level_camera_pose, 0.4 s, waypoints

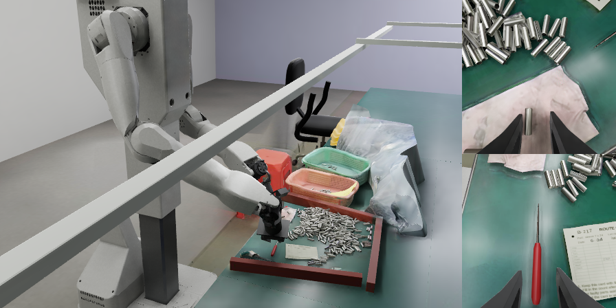R 153 821 1385, 14 84 53, 97 0 -26, 32. L 178 848 1576, 35 81 -47, -79 -2 -62, 25. Base. Camera 873, 0 34 94, 100 0 0
R538705596514584553597500474032 L544712644535581453421498438025 B500500500

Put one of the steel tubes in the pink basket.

L545713644535581453421499439025
